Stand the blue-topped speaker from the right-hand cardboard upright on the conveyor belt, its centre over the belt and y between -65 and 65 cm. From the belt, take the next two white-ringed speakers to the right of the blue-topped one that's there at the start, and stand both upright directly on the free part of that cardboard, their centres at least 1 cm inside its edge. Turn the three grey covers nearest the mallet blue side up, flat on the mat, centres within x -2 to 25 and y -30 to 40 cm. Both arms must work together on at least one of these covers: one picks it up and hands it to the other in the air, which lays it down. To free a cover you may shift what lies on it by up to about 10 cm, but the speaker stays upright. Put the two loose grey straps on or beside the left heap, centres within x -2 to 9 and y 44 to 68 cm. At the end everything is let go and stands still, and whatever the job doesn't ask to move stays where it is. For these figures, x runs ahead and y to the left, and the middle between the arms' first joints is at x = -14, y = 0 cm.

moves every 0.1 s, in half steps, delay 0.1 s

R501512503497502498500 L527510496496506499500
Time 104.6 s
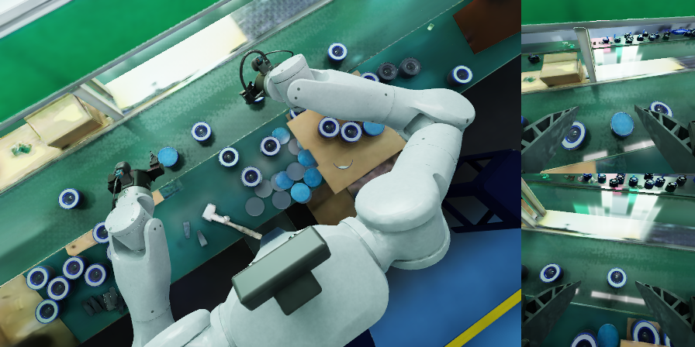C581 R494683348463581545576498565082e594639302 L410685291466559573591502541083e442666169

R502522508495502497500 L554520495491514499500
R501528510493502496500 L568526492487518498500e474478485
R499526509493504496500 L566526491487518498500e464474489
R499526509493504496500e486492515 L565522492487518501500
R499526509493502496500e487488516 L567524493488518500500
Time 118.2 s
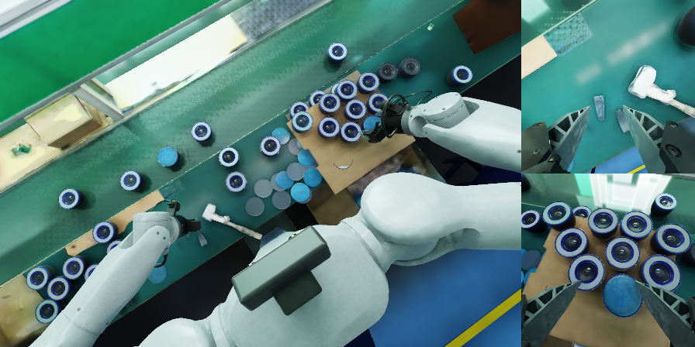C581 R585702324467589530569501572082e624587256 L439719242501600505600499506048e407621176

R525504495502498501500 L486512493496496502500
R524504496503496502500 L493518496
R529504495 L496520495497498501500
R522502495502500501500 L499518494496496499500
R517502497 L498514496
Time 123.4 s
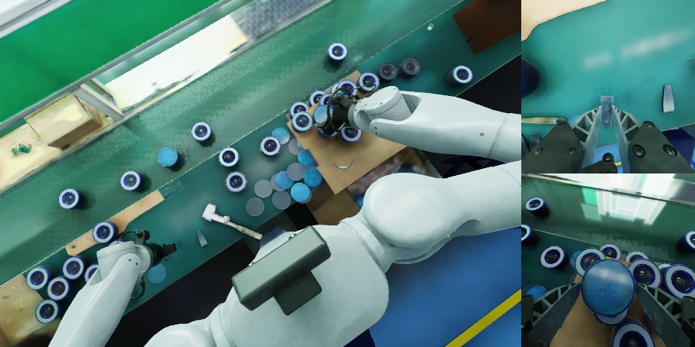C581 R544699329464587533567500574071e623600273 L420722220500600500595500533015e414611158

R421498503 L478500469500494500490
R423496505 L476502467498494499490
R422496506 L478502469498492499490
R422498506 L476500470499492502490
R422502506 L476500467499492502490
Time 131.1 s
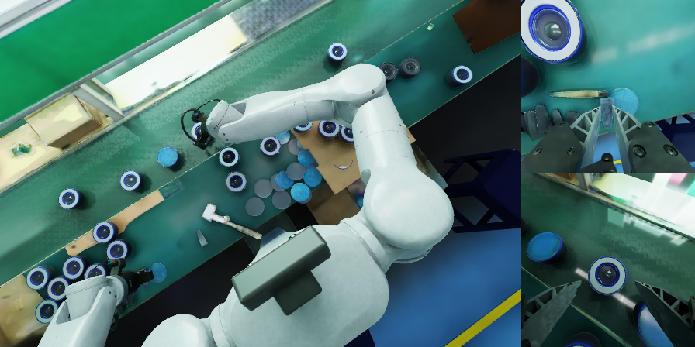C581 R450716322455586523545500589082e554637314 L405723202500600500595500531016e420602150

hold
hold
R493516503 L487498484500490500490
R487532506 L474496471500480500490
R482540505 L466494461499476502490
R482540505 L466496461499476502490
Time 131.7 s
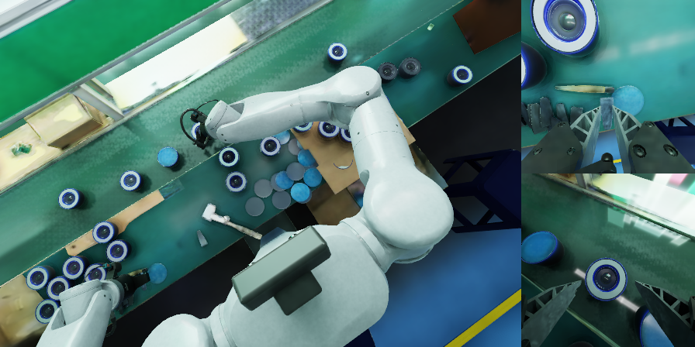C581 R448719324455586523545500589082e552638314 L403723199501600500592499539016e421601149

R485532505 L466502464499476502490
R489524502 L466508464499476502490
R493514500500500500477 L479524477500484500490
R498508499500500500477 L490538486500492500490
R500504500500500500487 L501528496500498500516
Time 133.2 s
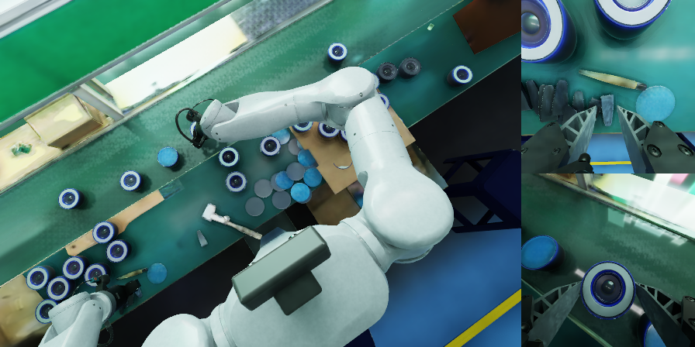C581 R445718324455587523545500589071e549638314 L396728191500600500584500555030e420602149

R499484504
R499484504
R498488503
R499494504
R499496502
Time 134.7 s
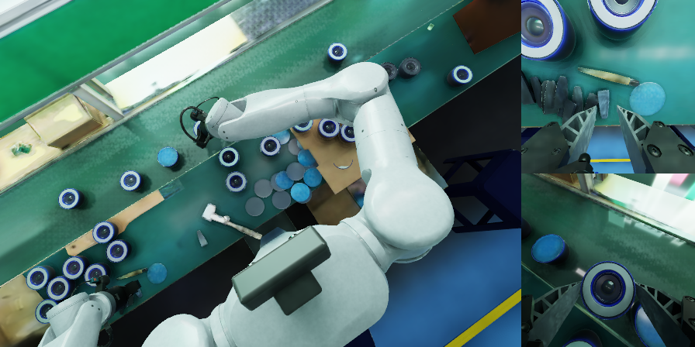C581 R451713322455586522544500590071e556636315 L398723192500600499583501555030e422600148

R568486487500498500490 L555490548501506498516
R570492488 L556494549501506498516
R571496487 L555498551503506499510
R572498485499498497490 L557498552
R572498485 L556498549
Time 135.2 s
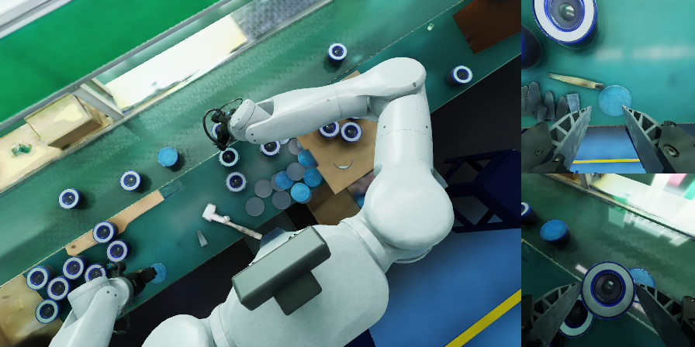C581 R467709319454586522543500590071e572631315 L410721202499600499585501553046e421601149

R572498485 L559498548501504498500
R572500485500498500490 L559498548501506498500
R573500483 L559498548501506498500
R573500483 L558498547501506498500
R572500485498498499490 L558498550501506498500
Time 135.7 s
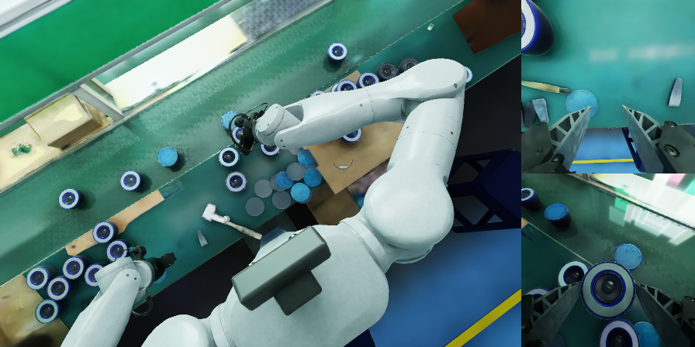C581 R486707315454586522542499591071e589626309 L425721213499600499586501551046e416608154

R572500485 L558498550
R574500486 L558498550504506498500
R573500483 L556498549504506498500
R573500483498500499490 L558498547
R573498483 L559500548501506498500
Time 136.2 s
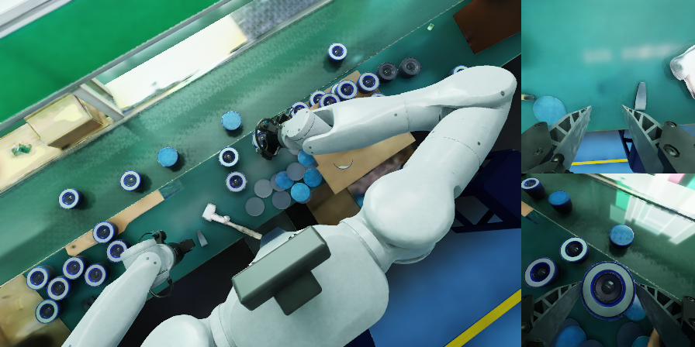C581 R502706311454586521540499592071e604618301 L438721224499600499587501549046e411616163

R575498484498500499490 L559502548501506498500
R575498484 L547520541e494558542
R575500484499500497490 L535536530501504498500e501558534
R573500483 L522528510
R574500482498500499490 L509508504
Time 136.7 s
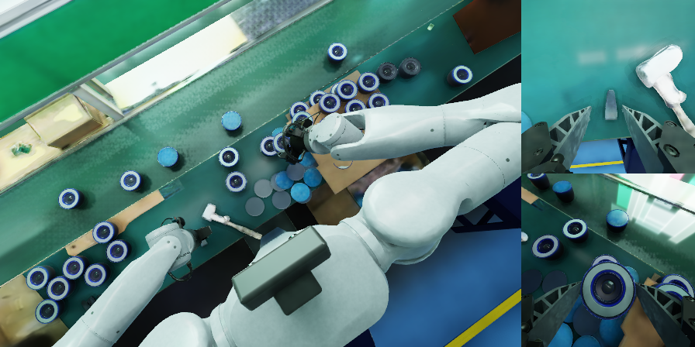C581 R517705308453586520538499592071e615610289 L448726232500600500589500546046e409626172

R576498483
R578500484499500497490
R575500484
R574500482
R574500482497500498490e507442452
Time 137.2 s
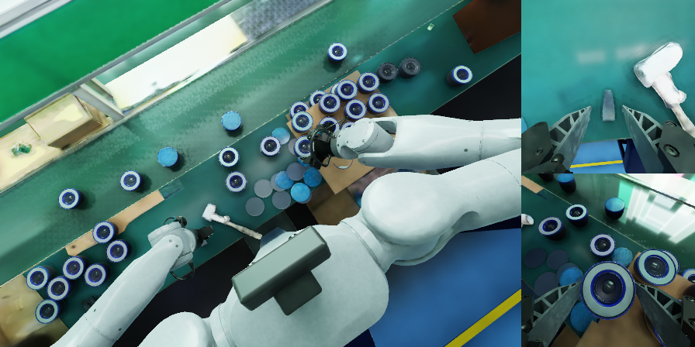C581 R536704304453586520537499593071e622598274 L448726232500600500589500546046e409627173

R576500483e501442458
R553504489
R545510489
R542510487
R549514487499500497490
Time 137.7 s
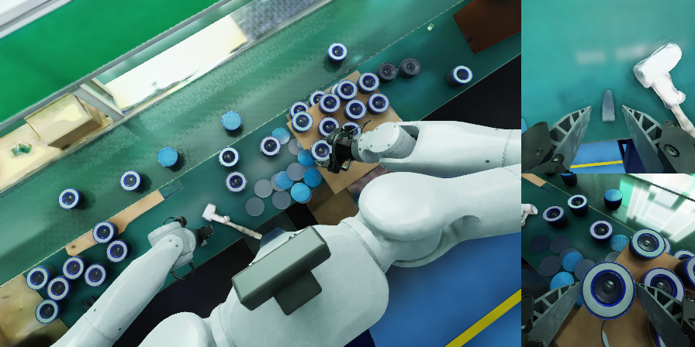C581 R548704301453586519536500593071e623590267 L448726232500600500589500546046e409627173

R530508491
R514516493
R508522495
R506524494
R503520495
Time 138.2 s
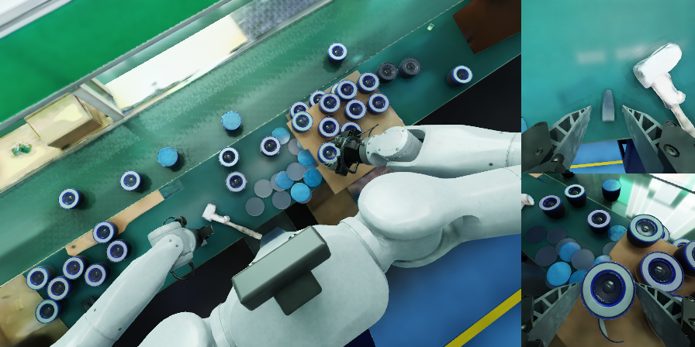C581 R552707301454586519537499593071e623588266 L448726232500600500589500546046e409627173

R503516495
R503516495
R503516495
R503514495
R502510497
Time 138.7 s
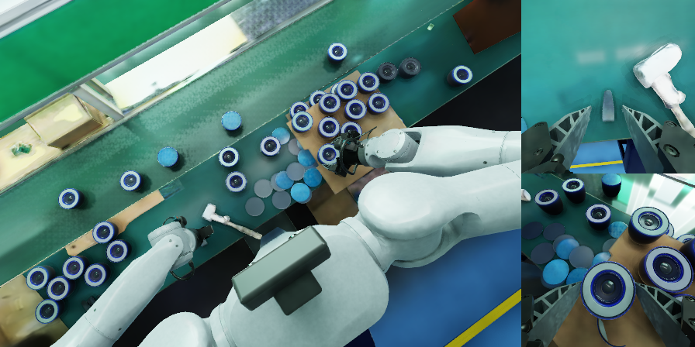C581 R553711300454586519536499593071e623591269 L448726232500600500589500546046e409627173

R502506497498498499514
R502502497498498499512
R502500497499498502509
R502502497
R505504496
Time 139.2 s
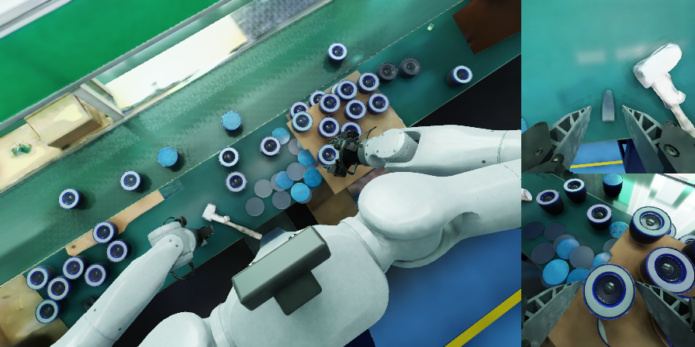C581 R552711300453586519536499593081e623591269 L448726232500600500589500546046e409627173

R503502495
hold
hold
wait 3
R515474495 L501506503500500500494
R528450490 L501510503500500500494
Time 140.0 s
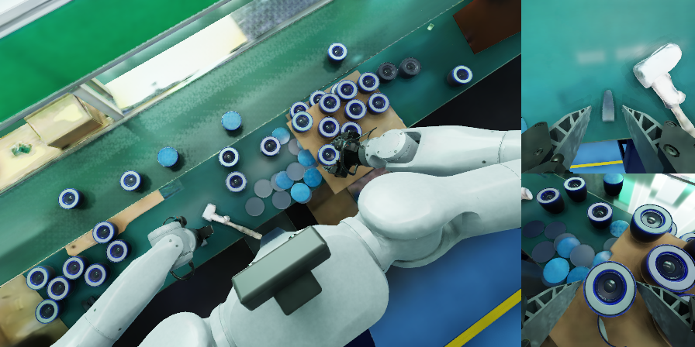C581 R554710299452586517535501594081e622589267 L448726232500600500589500546045e409628173

R521444490499510494500 L502514501500500500489
R505450489495516490500 L503516499500500500492
R475474512490520489494 L502514497
R458500542492522487494 L502510497
R431508543495516492500 L501506498500500500474
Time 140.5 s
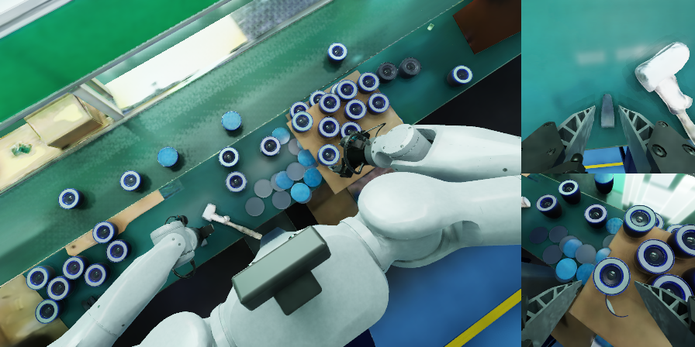C581 R555703300465592518550502587076e622586263 L448729233500600500589500546034e409629174

R418506530495510497500 L501506498500500500474
R414504515494508498500 L501504498500500500486
R412504510497506498500 L500502500500500500494
R413504498497504498500 L501490498500500500494
R414504489497504498500 L502480497498500499494
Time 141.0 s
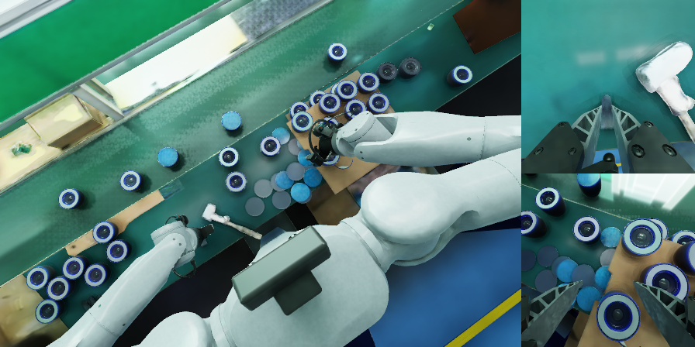C581 R539705304471594517559503581076e621601278 L448730233500600500589500546015e409629174

R416504479497504498500 L501466498
R417504470496504499500 L496460502
R423504461496504499500 L498474503
R428504457497504498500 L499490502
R434504447497504498500
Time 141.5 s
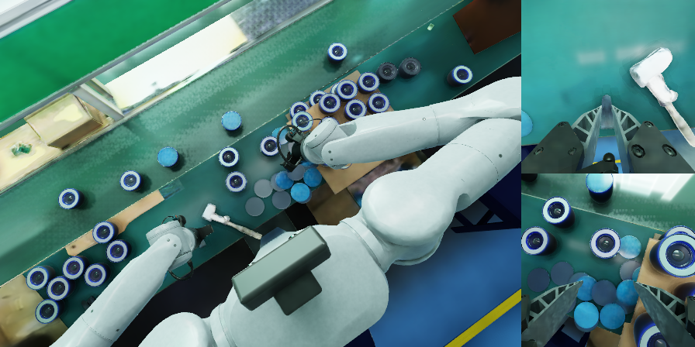C581 R522707299477596516565503576076e610615295 L448723233500600500589500546015e409627173

R438504441496504499500
R448508433492504497500
R456510428493506496500
R468510424493508496500e435566519
R477512418492508495500e437564512
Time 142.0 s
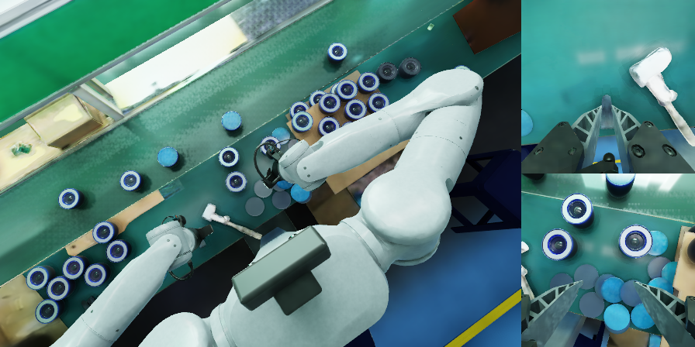C581 R510709284482597514572503569076e592630306 L448723232500600500589500546015e409626173

R490514417490510493500
R497514417488512492500
R484516430489514491500
R463518443489514491500
R442518453490514493500e396530513
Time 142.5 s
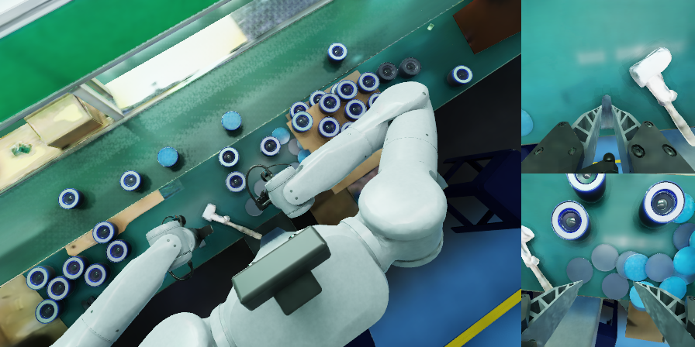C581 R507713267491599508581502559076e577643308 L448723232500600500589500546015e409626173

R436520458490514493500e390518514
R454508482498506496500
R464514486498506496500
R470526483494510494500e446500503
R468528479494510494500e442494505
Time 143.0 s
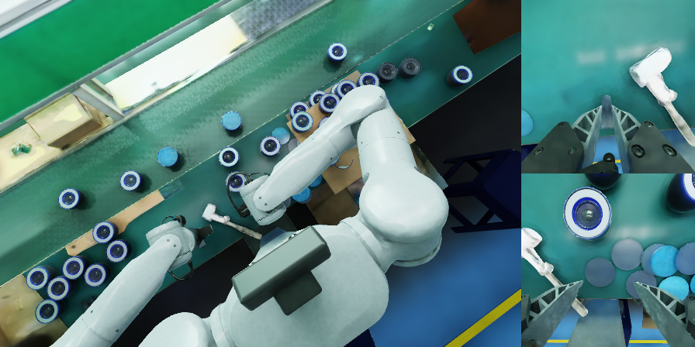C581 R497718260497600503586501550076e560648309 L448723232500600500589500546015e409626173

R477512495
R489514498
R498520499498502499500e482482510
R501522498e477476514
R496514507
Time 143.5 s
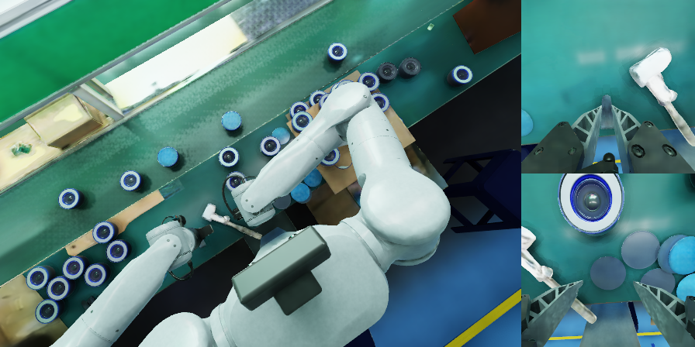C581 R494724258500600500589500546076e552646310 L448723232500600500589500546015e409626173

R496512502
R498512499
R498512499498502499500e479478510
R498512499e473474511
R495508508
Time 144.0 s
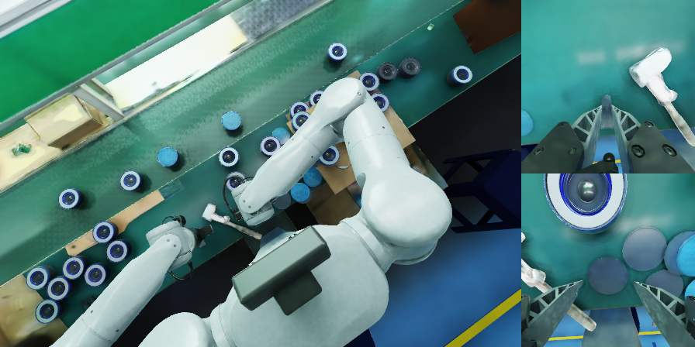C581 R494727258500600500589500545076e549643311 L448723232500600500589500546015e409626173

R496504502
hold
hold
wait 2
R502506501500504500500
R504514501500508500500
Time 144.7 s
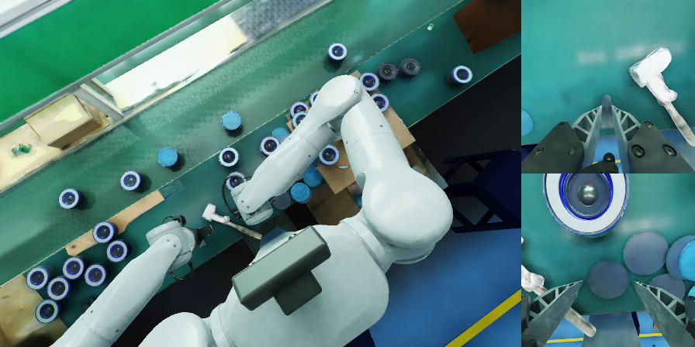C581 R494728259500600500589500545076e547642312 L448723232500600500589500546015e409626173

R506512499
R504508501e490488505
R502504501500500500482e488486507
R499500504502498501482
R499500502502500501489
